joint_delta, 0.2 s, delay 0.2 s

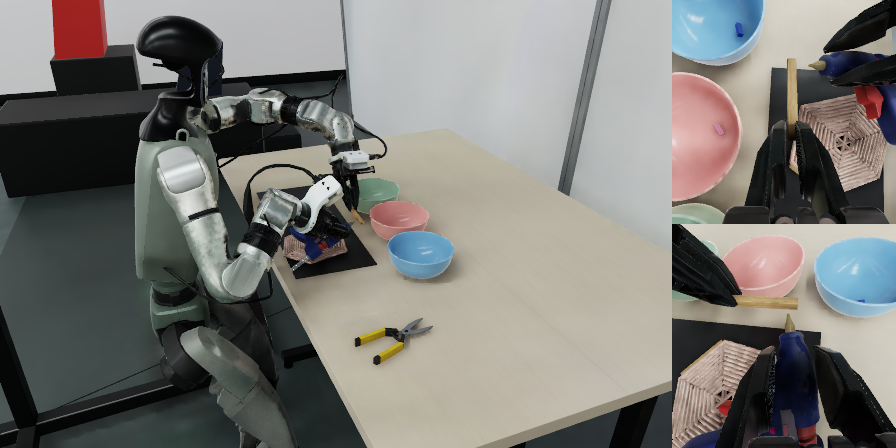R joints -22 -34 16 -41 84 51 -60, 292 -70 82, 81 25 -54, 21 -97 -13, 30. L joints -96 40 -81 24 -55 36 -53, 334 -8 101, 1 -59 -81, -100 -8 4, 7. Camera 7 -1029 628, 24 85 -47, 96 -28 -1

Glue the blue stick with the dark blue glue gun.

R494499502526473495533470 L500500500500500500500493
